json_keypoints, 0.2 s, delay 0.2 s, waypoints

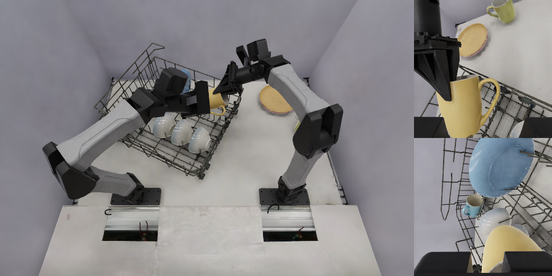R 325 -22 281, 13 86 -49, 6 -50 -87, 4. L 259 41 277, 41 -69 -60, -87 -9 -49, 25. Camera -191 10 855, 49 0 -87, 0 -100 0
{"right": {"points": [310.2, -125.3, 339.5, 324.5, -15.5, 291.5, 326.0, -27.7, 270.3]}, "left": {"points": [209.9, 124.2, 348.7, 239.3, 39.2, 266.1, 278.0, 43.2, 287.8]}}

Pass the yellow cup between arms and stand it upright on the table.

{"right": {"points": [292.1, -177.7, 385.6, 327.1, -78.1, 327.6, 328.7, -90.1, 311.6]}, "left": {"points": [214.7, 155.2, 334.8, 242.1, 91.2, 234.4, 284.1, 100.5, 250.5]}}
